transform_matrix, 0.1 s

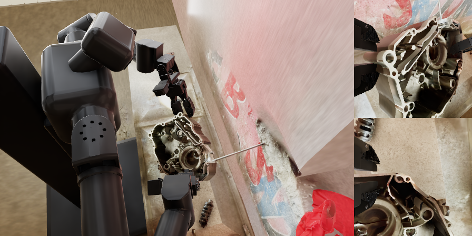R 253 -228 110, 27 30 -91, 22 90 36, 18. L 324 36 195, 19 -52 -83, -77 45 -46, 22. Camera 96 -525 1048, 18 54 -82, 95 -32 0
right matrix: -0.938 0.220 0.269 0.253 0.299 0.905 0.303 -0.228 -0.177 0.365 -0.914 0.110; gripper: 0.018
left matrix: -0.610 -0.769 0.190 0.324 -0.726 0.446 -0.524 0.036 0.318 -0.458 -0.830 0.195; gripper: 0.022

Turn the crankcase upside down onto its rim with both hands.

right matrix: -0.887 0.209 0.412 0.254 0.357 0.875 0.326 -0.217 -0.293 0.437 -0.851 0.110; gripper: 0.000
left matrix: -0.691 -0.659 0.297 0.323 -0.697 0.500 -0.514 0.035 0.190 -0.562 -0.805 0.221; gripper: 0.000
